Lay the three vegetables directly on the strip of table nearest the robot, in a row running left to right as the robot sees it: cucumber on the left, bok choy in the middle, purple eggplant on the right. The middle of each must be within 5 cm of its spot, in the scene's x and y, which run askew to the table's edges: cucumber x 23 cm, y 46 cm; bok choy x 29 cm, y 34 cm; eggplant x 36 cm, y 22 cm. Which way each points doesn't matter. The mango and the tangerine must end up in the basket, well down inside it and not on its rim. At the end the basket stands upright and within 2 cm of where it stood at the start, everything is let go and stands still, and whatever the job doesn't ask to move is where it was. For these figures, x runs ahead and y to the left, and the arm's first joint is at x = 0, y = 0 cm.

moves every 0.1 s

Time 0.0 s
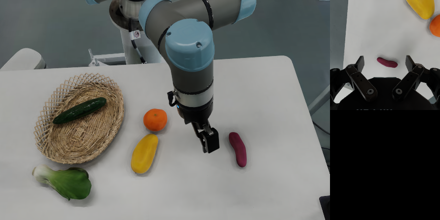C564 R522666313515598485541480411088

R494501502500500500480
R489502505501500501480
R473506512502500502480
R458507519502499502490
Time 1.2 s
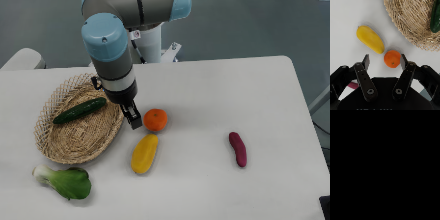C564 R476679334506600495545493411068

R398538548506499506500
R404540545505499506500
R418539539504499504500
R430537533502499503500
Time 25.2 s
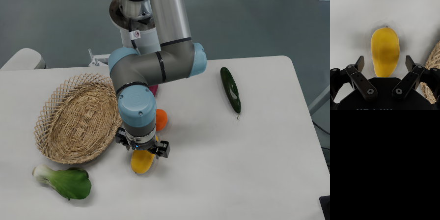C564 R487710318500600500595500469088

R499528501
R500522501
R500514501
R500509501
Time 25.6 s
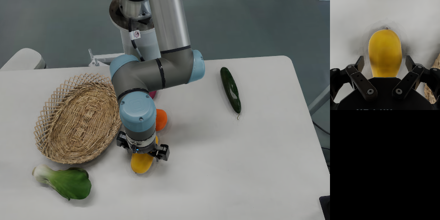C564 R487715318500600500595500469088

R500505501
R500503502
R500502502
hold
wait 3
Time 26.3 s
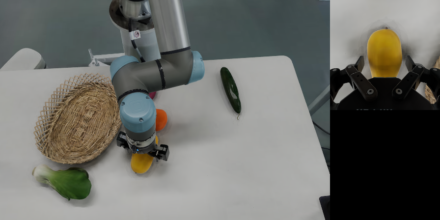C564 R487717318500600500595500469088

hold
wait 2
R500499499500500500460
R500499499500500500460
R500499499500500500460
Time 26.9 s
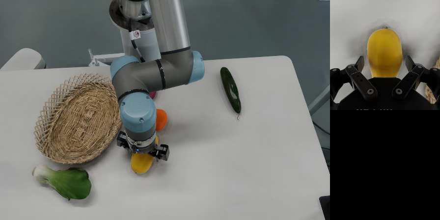C564 R487717318500600500595500469084

hold
R499499499500500500460
R499499500500500500460
R499493500500500500460
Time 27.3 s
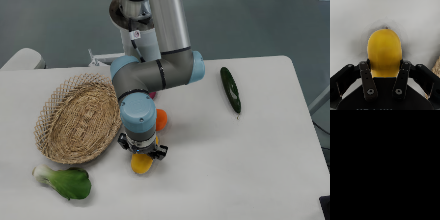C564 R487716318500600500595500469055

R499488500500500500460
R499476500500500500460
R499465500
R498465500
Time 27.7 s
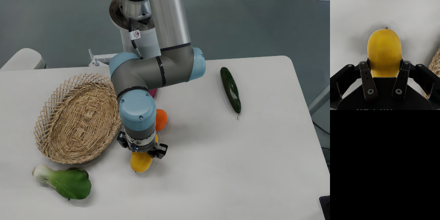C564 R487712318500600501595501469055

R498468501
R498478501
R498486501
R499492500
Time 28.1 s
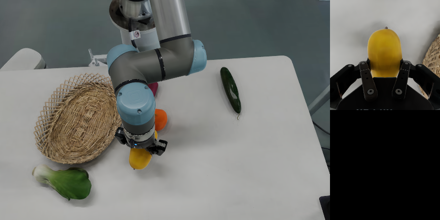C564 R486706319500600501595501469055

R499495500
R500497500
R500498500
hold
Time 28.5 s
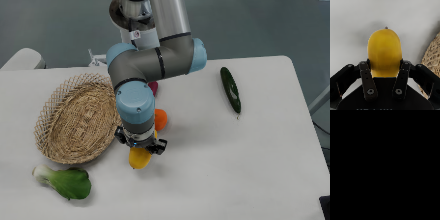C564 R486705319500600501595500469055

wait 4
R498495501500498500490
R495490501
R483477505500492500490
R472465509500487500490
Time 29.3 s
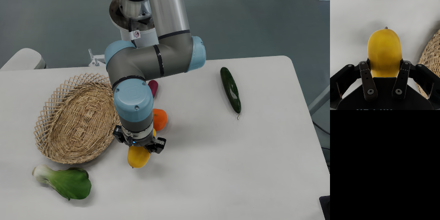C564 R485703319500600500596500472054

R449457516500477500490
R430453523500469500490
R411461529500461500490
R398470535500455500490
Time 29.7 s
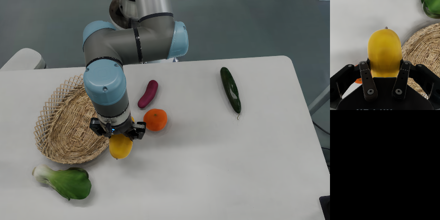C564 R469692323500600500600500495054

R393489536500453500490
R392504537500452500490
R407524532500461500490
R423539527500469500490
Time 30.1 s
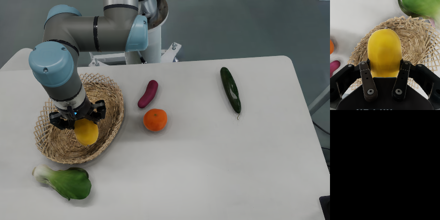C564 R444692332500600500595500532054

R447546519500480500490
R467551513500488500490
R482546508500494500490
R491541504501497500490
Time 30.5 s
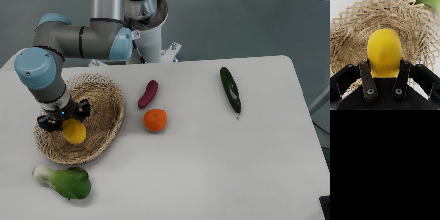C564 R434703335500600500590501544054

R496531502
R498524501
R499516501
R500510501
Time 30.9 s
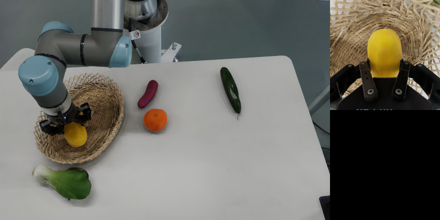C564 R433708335500600500589500545054

R500506501
R500504501
R500503501
hold
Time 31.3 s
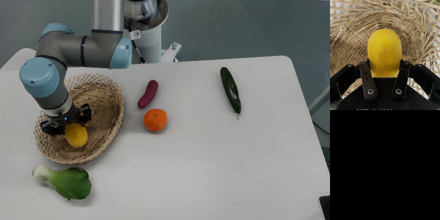C564 R433710336500600500589500545054

hold
hold
hold
hold
R500499500499500500523
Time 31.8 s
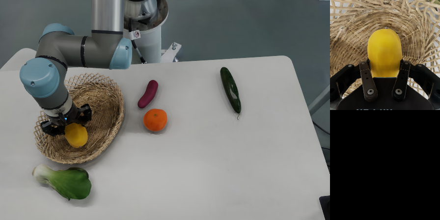C564 R433710336500600501589500545054

R500499500499500500523
R500493499499500500523
R500487499500500500523
R499473495500497498523
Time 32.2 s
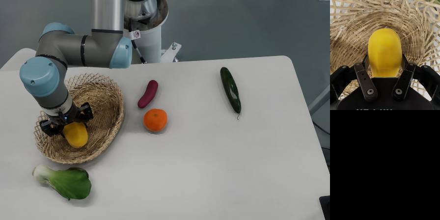C564 R433709336500600500589500545073

R497460491501495497509
R492451477504487493500
R488445465507480489500
R483449451510472486500
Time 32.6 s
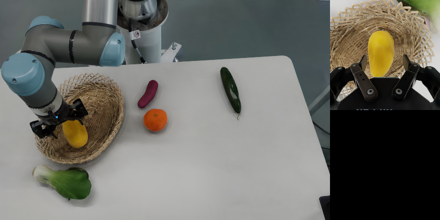C564 R432699331504600503584495553077

R480456443513466484500
R478466437516463483500
R476475434518461483500
R476486436518462484500
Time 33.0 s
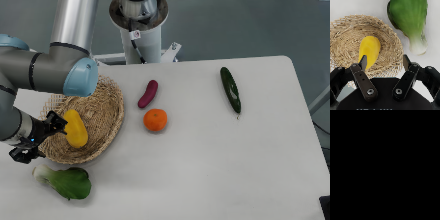C564 R427690318513598516567479572077

R477495439519463486500
R480504448515468490500
R483511456511473493500
R487517467507480496500
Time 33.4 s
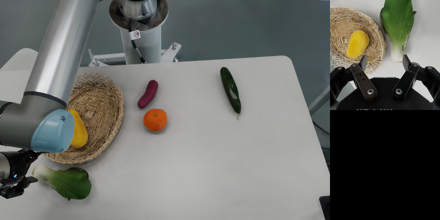C564 R421689302515592535538462584077

R490520474504485498500
R494518482502491499500
R496516488501494500500
R498511493
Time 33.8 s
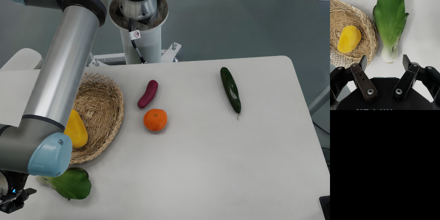C564 R419693297513591539529459586077

R499508496
R500505498
R501503499
R501502499
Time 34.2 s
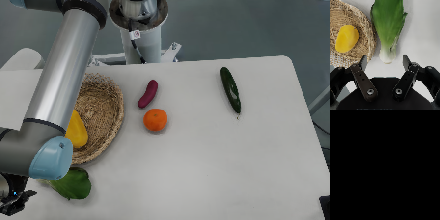C564 R419695296512591539529459587077

hold
hold
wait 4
R500505501500501500483
R500509502500501500483
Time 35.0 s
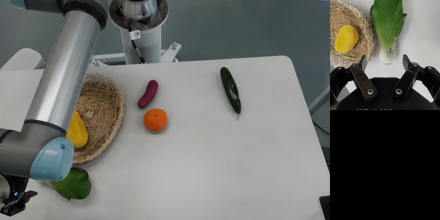C564 R419695296512591539528459587077

R501521505500501500483
R501531507
R502535508499500499489
R502536509
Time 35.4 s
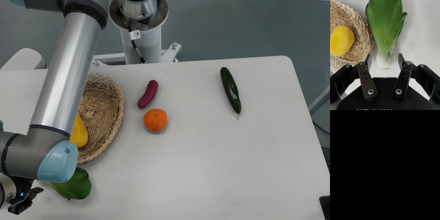C564 R420702298512591539529459586060

R502533509
R502530509
R502524508
R502520508
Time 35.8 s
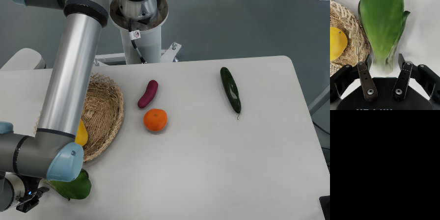C564 R420710300513591539528459587060

R502514506
R501509504
R501505503
hold
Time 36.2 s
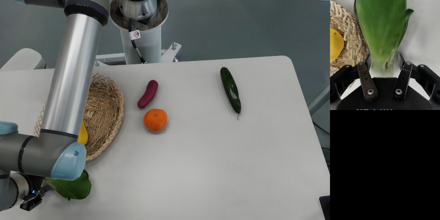C564 R421714301513591539528459587060

hold
R500498500
R500497499
R500497499
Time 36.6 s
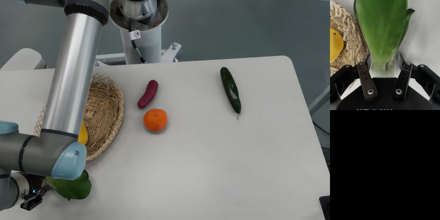C564 R421714301513591539528459587060

R500497499
hold
hold
hold
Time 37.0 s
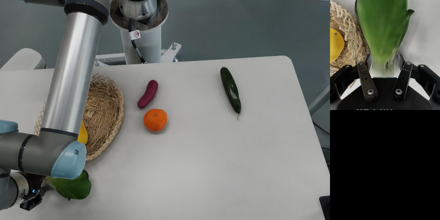C564 R421713301513591538528459587060

hold
hold
R500500500501500500460
R500501501501500500460
R500501501501500500460
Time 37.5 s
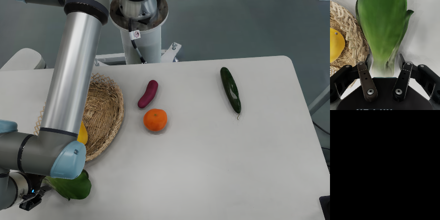C564 R421713301513591538528459587057

R500502501
R500497501500500500460
R500490501500500501462
R500477500500500501463
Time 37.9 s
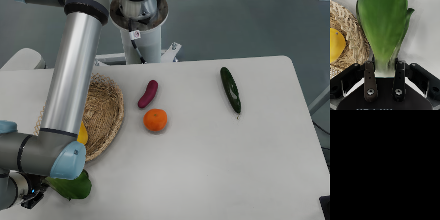C564 R421713301513591539528459587038

R500465500500500501462
R500462499
R500465499
R500475499
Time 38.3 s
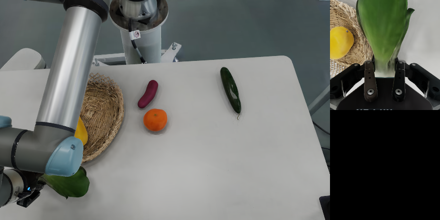C564 R421705301513591540529459586038

R500483499
R500489499
R500493499
R500495499
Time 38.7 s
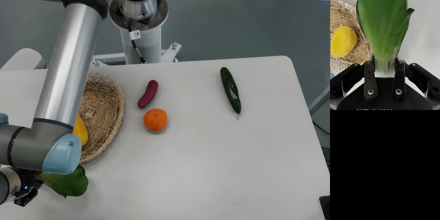C564 R421702301512591539529459586038

R500498500
R500499500
hold
R500502500
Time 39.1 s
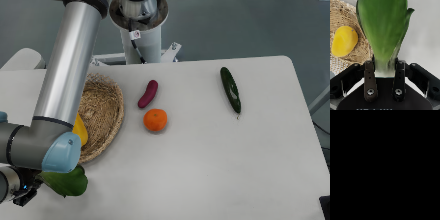C564 R420701301512591539529459587038

R500503500
R500502500
R500502500
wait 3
R500496500
R500490500
R503474503
R506460505
R525451519
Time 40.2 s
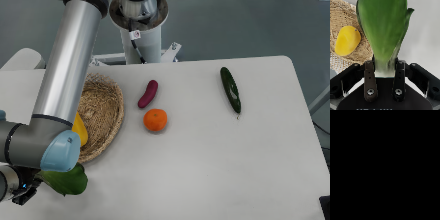C564 R421699302512591540529459586038

R542446532
R562454548
R575463560
R585475568
